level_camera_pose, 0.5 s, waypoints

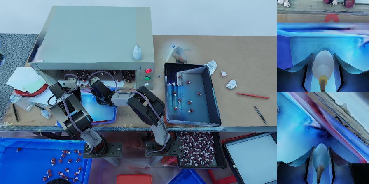R -224 880 471, -52 66 55, 73 0 68, 25. L -371 890 463, -2 73 69, 100 -1 4, 37. Camera 926, 2 87 50, 100 -2 0
R444720368448566555573500568025 L407722366498573569600499504037

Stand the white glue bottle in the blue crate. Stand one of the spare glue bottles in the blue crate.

R445724367450566556575500566000 L408723366498572569600499504000
